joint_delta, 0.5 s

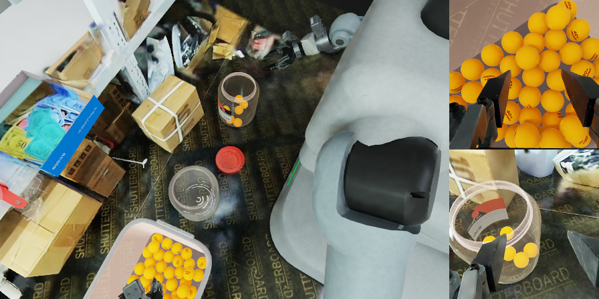R joints -115 57 52 119 26 -15 -24, 323 -316 269, 74 32 -60, 39 -92 -1, 62. L joints 98 -41 -58 -80 -9 20 54, 286 566 154, 42 -20 -89, -44 -90 0, 48. Camera 114 382 1009, 20 -36 -91, -87 -49 0

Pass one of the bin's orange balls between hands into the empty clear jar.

R518522437568470452558501 L399511606598524468492499
